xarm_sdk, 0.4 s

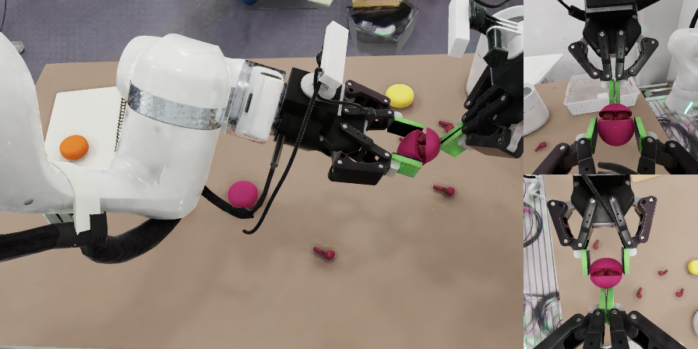R 397 -139 228, 7 49 -87, 99 -14 0, 3. L 402 -96 211, -13 -95 -28, -99 13 0, 49. Camera -12 18 694, 61 10 -78, 7 -99 -8
right.set_servo_cartesian([396.6, -139.3, 228.4, 179.8, -29.7, 82.3])
right.set_gripper_position(33)
left.set_servo_cartesian([402.3, -96.4, 211.4, -179.8, -73.5, -97.8])
left.set_gripper_position(510)

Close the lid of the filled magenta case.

right.set_servo_cartesian([397.8, -129.7, 232.7, 179.8, -29.4, 82.1])
right.set_gripper_position(42)
left.set_servo_cartesian([402.3, -96.4, 211.2, -179.8, -73.5, -97.7])
left.set_gripper_position(96)
